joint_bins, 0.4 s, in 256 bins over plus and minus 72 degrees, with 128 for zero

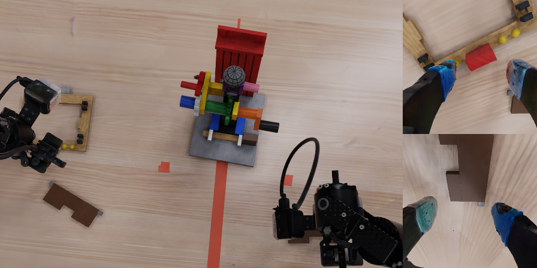R joints 26 40 -69 81 14 40 -64, 202 -207 24, 1 -26 -97, 100 8 -1, 50. L joints -39 -49 67 49 -59 -23 36, 306 305 37, 23 -11 -97, -44 -90 0, 45. Camera 45 9 909, 33 3 -94, 9 -100 0

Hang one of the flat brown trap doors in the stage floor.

131 127 121 121 126 125 136 126 128 134 129 119 130 126 124 109
